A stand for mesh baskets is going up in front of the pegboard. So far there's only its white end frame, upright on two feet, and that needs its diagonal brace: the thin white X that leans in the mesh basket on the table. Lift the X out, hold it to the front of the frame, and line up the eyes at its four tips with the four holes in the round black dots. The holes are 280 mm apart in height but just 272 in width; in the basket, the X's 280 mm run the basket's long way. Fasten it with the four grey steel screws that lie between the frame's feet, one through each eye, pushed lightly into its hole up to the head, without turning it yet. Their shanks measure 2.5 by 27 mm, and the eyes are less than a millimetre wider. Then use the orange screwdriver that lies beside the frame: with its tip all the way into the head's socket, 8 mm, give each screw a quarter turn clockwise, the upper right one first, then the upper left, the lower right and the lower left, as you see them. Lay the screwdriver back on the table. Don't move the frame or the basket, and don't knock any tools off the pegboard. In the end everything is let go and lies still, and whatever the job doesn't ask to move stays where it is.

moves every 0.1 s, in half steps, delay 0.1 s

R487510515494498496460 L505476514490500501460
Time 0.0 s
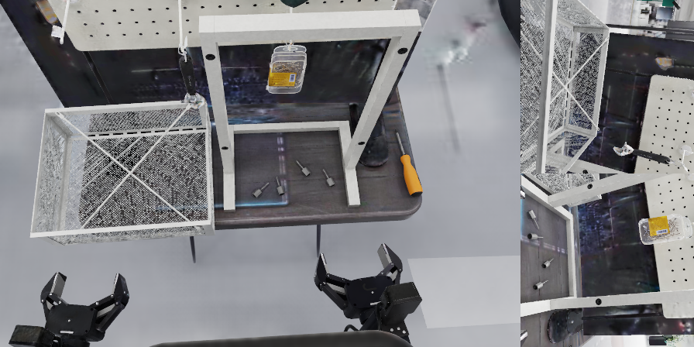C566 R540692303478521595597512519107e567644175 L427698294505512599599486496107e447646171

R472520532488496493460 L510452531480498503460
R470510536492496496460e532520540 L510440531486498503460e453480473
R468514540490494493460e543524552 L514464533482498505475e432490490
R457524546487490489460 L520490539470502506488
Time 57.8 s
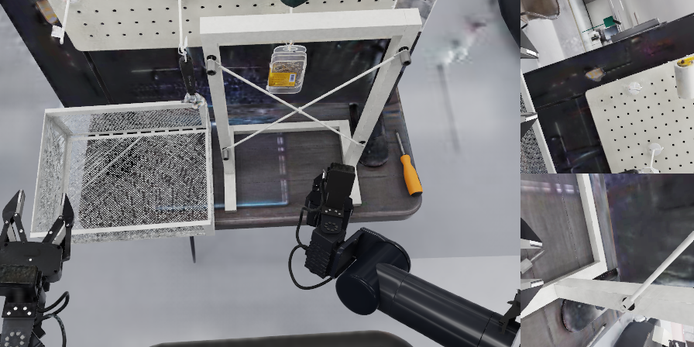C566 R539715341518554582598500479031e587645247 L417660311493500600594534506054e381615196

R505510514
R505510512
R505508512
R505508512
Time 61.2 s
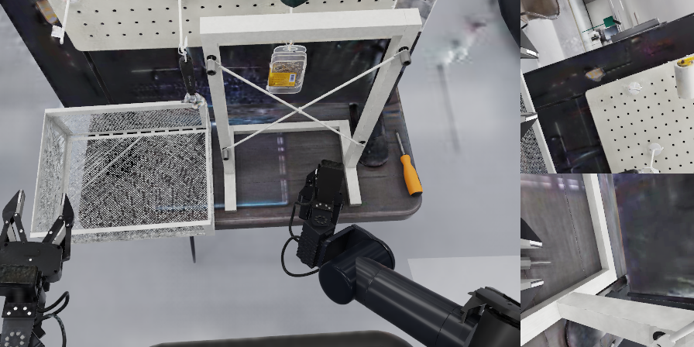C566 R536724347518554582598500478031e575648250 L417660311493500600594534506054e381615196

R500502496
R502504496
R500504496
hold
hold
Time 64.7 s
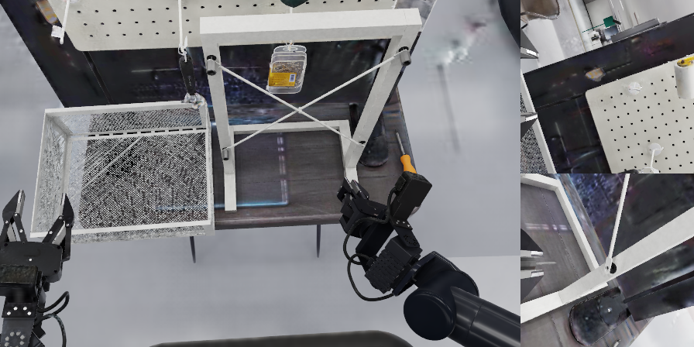C566 R546702333476551583587548496013e611634234 L417660311493500600594534506054e381615196

R536464496504490534490e538470468
R534470494504490534490
R528478510503494522490
R517488519501498510490
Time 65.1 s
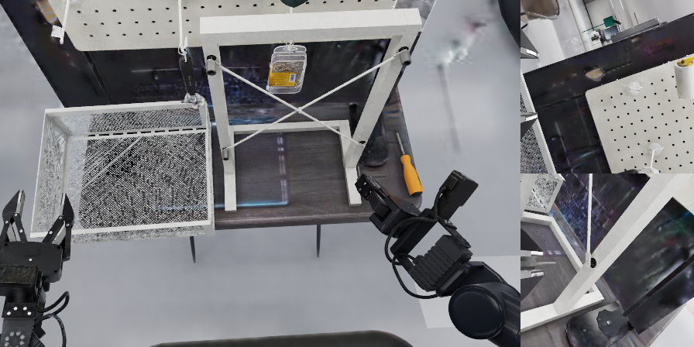C566 R552696333460542582574567502013e617629230 L417660311493500600594534506054e381615196

R509490523502498506490
R509490521
R507490518502498502490
R505490518502498504490
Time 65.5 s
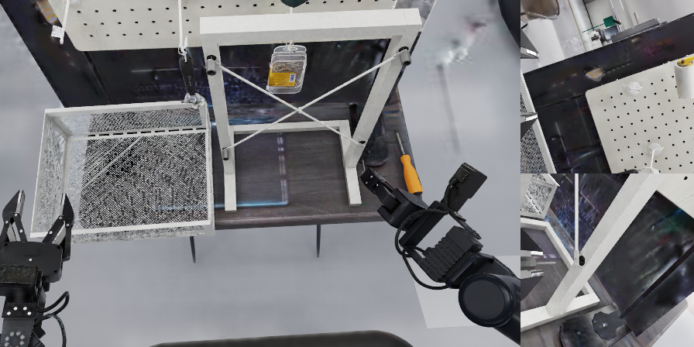C566 R553694336457540581572570504013e618628231 L417660311493500600594534506054e381615196

R507492516
R503494514
R499496514
R499496512
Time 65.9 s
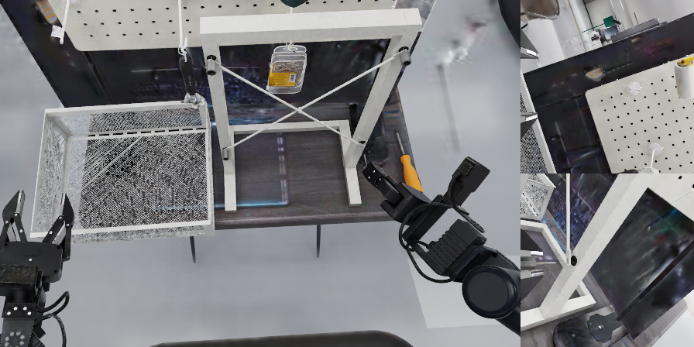C566 R554694338456540581571570504013e618628232 L417660311493500600594534506054e381615196

R500496508
R500496504
R498496504
R498496504
R498496504
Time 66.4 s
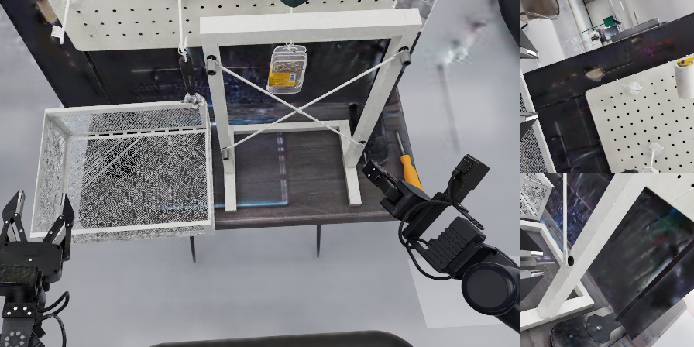C566 R554694339456539581571570504013e617628233 L417660311493500600594534506054e381615196

R500498502
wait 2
R500500506
R499500512
R499500512
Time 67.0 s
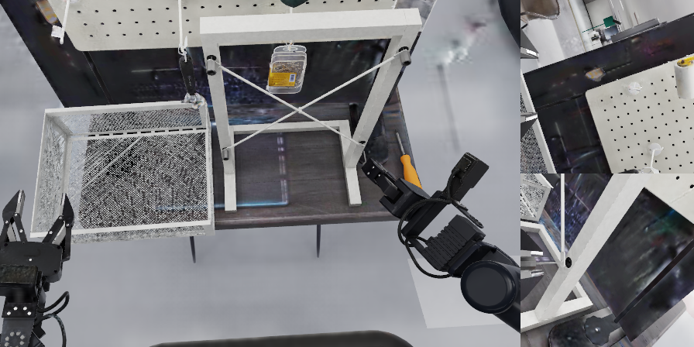C566 R554693340456539581571570504013e617628233 L417660311493500600594534506054e381615196

R499500512
R499500510
R499500510
R500500508
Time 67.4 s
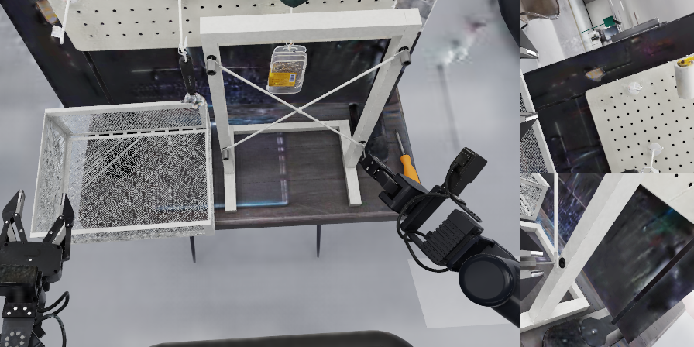C566 R554693343456539581571570504013e616629235 L417660311493500600594534506054e381615196

R500500508
R500500508
R500500508
R500500508
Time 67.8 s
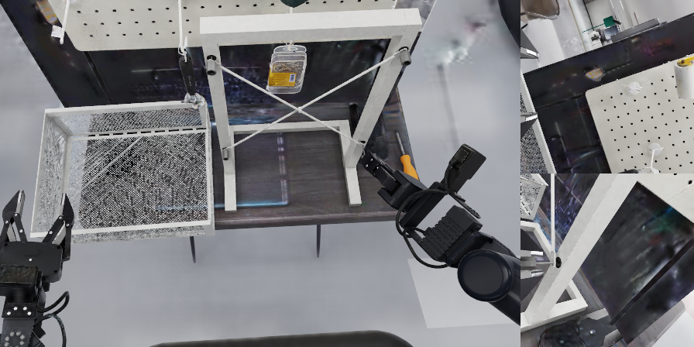C566 R553694344456539581571570504013e615629235 L417660311493500600594534506054e381615196

R500500508
R500500506
R500500506
R500500504
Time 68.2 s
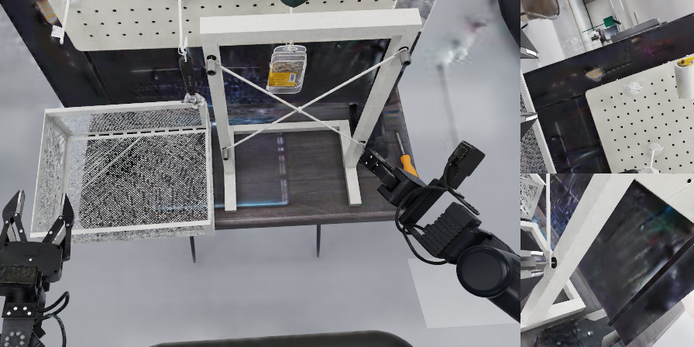C566 R553694345456539581571570504013e615630236 L417660311493500600594534506054e381615196

hold
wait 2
R500500506
R499500512
R499500512
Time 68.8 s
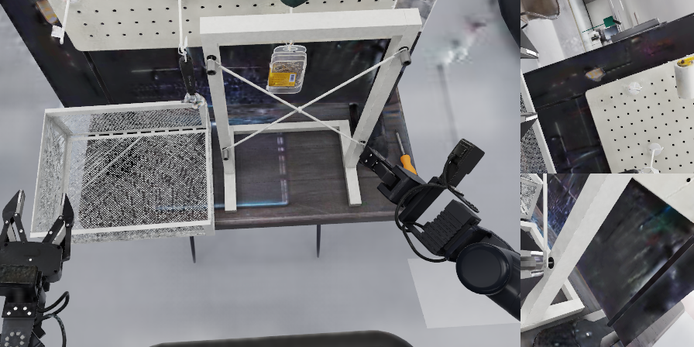C566 R553694346456539581571570504013e614630237 L417660311493500600594534506054e381615196

R499500512
R499500510
R500500508
R500500506
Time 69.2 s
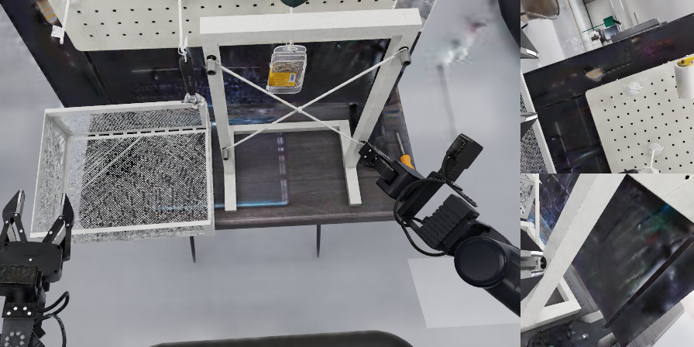C566 R553694349456539581571570504013e613630238 L417660311493500600594534506054e381615196

R500500504
hold
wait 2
R500500500500500502514
R500500500500500502510
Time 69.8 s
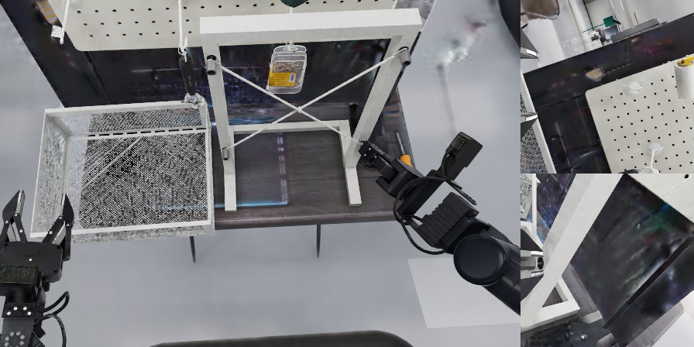C566 R553694349456539581571571504013e613630239 L417660311493500600594534506054e381615196

R500500500500500500508
hold
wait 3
R501500482
R502500464
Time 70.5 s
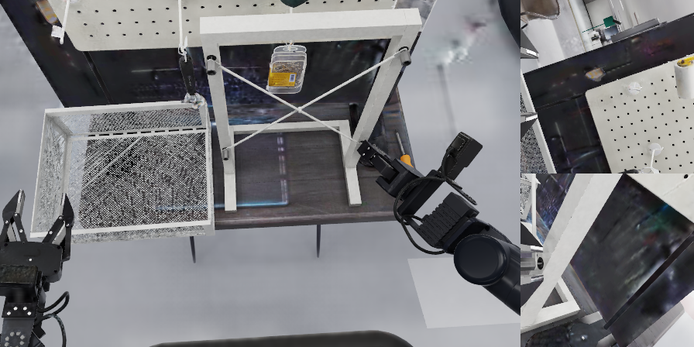C566 R553693349456539581570571504022e614630238 L417660311493500600594534506054e381615196

R511506447498500494528
R519506439499498490528
R533508456495496478519
R545512477494496466505
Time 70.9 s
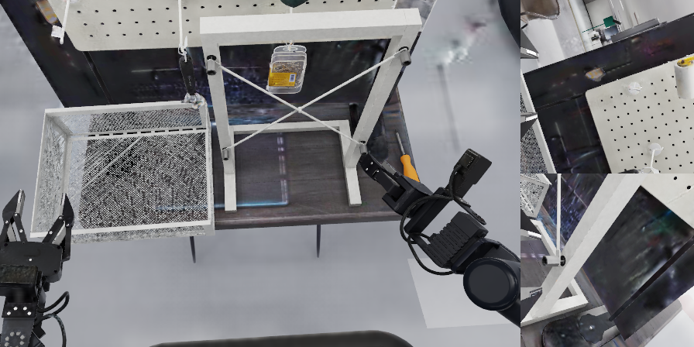C566 R556693340458542581575566504048e618626234 L417660311493500600594534506054e381615196

R551504491496494464500
R552504493496494464500
R554504493496494464500
R552504493496494464500
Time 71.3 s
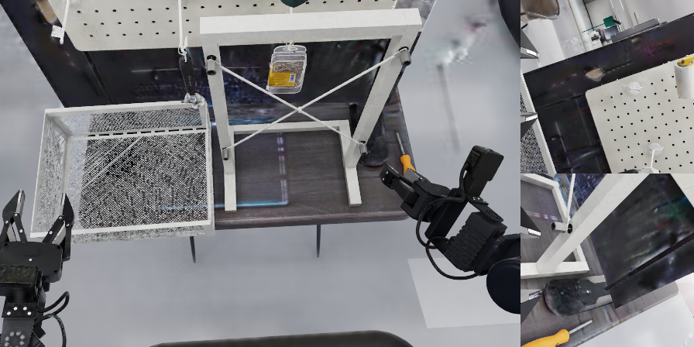C566 R569695337470556577591541506050e624619234 L417660311493500600594534506054e381615196

R550506495498494462500
R546506495498494464500
R542510498496496464500
R538512502496496462500
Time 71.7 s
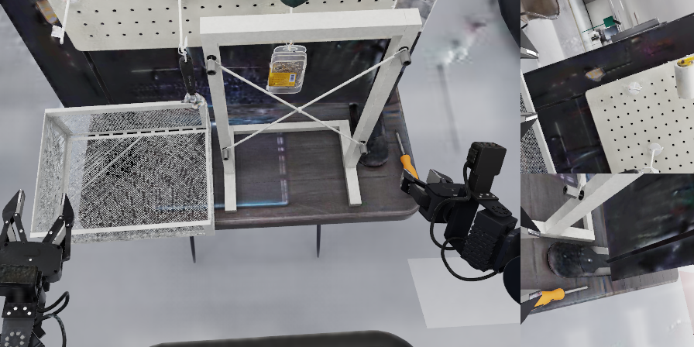C566 R579697336485564575599514508050e625615235 L417660311493500600594534506054e381615196

R531530518497496474500
R526544530497498488500
R523540523496500494500
R511532523e478532507
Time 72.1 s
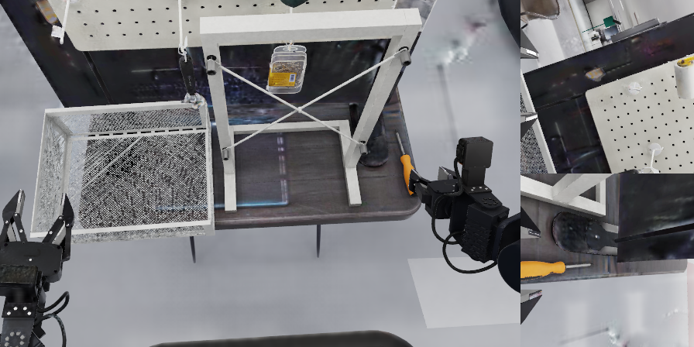C566 R585704341492567574600501510050e622618238 L417660311493500600594534506054e381615196

R501532522e476534507
R497530516
R501524514
R499518514
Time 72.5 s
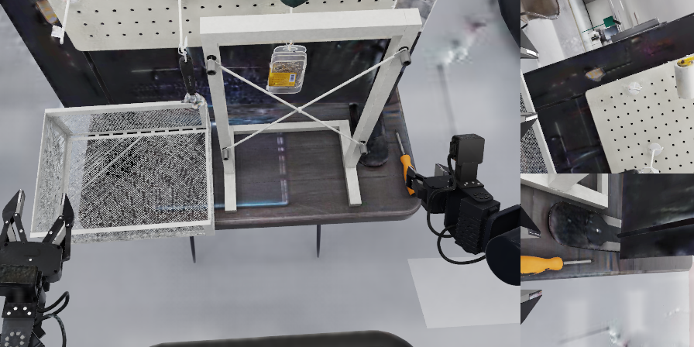C566 R585709344492567574600501510050e619623240 L417660311493500600594534506054e381615196

R499516510
R498514508
R500514506
R500514506
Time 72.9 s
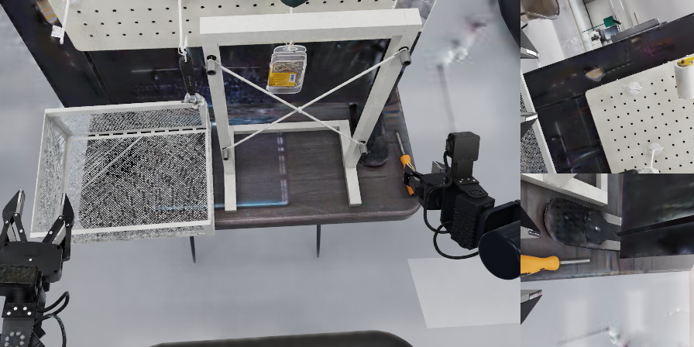C566 R585712347492567574600501510050e616625242 L417660311493500600594534506054e381615196

R500514508
R498508504
R498504500
hold
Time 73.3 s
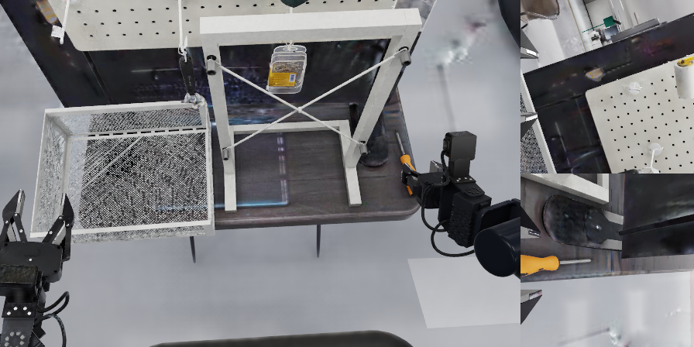C566 R584713348492567574600501510050e614627243 L417660311493500600594534506054e381615196

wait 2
R500522508500496500500
R499538514
R500530508
R500524506500498500500
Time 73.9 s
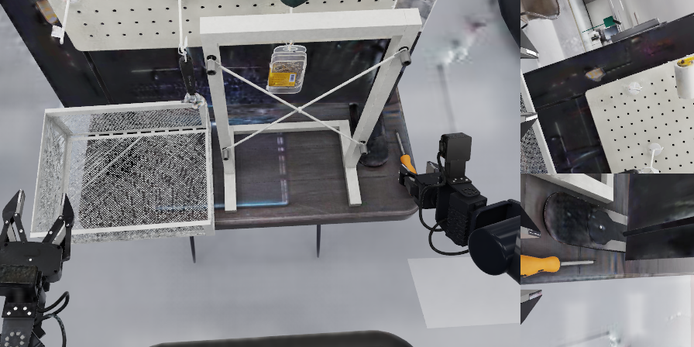C566 R584718350491567574599501512050e612629244 L417660311493500600594534506054e381615196

R502524508
R502526506
R502516506500498498500
R500512504
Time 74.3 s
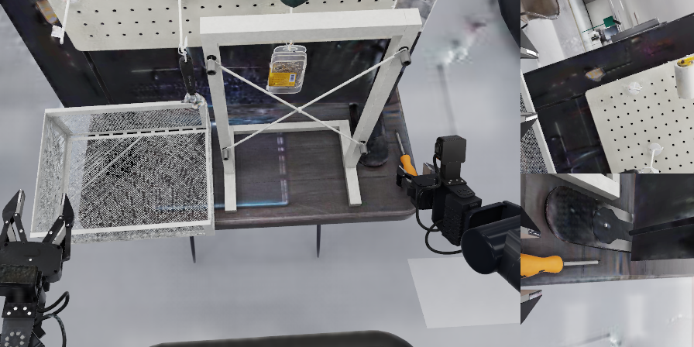C566 R584723351490567574599500513050e608632246 L417660311493500600594534506054e381615196

R500512502
R498516502
R500516502
R500512500
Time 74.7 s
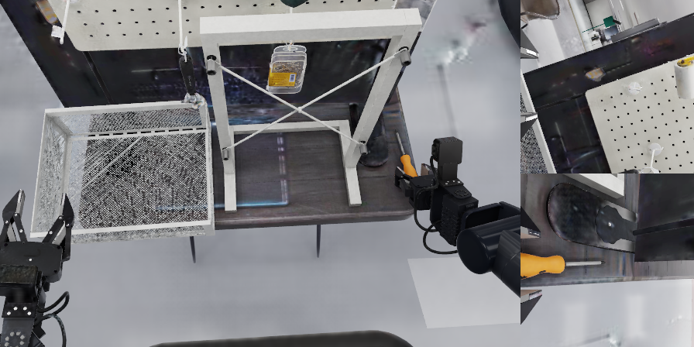C566 R584725352490567574599500514050e606633247 L417660311493500600594534506054e381615196

R502510500
R500506500
hold
R500500500500500500460
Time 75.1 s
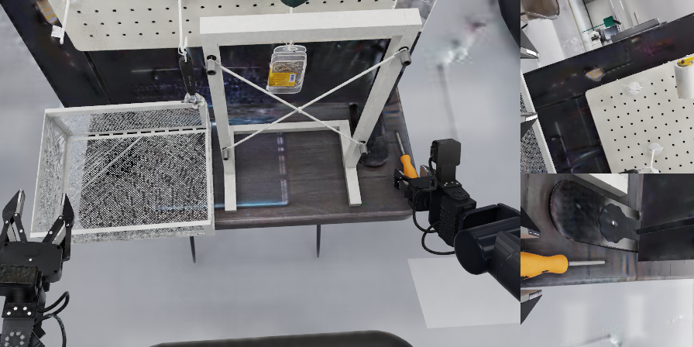C566 R584727352490567574599500513050e605634248 L417660311493500600594534506054e381615196

R500500500500500500460
R500500500500500500462
R500500500500500500473
R500500500500500500473
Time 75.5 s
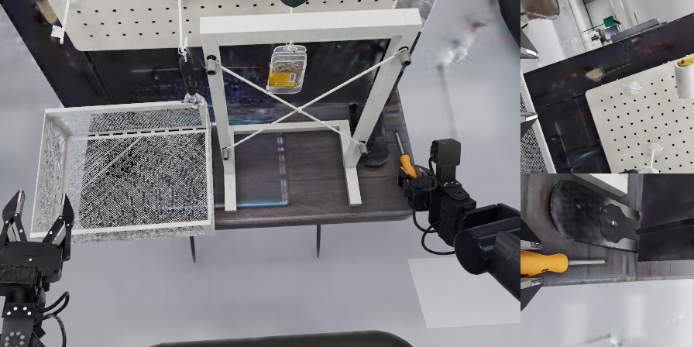C566 R584727352490567574599500513029e605634247 L417660311493500600594534506054e381615196

R500500500500500500473
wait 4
R501472490
R501444478
R501432448500500502490
R494436420500500504490
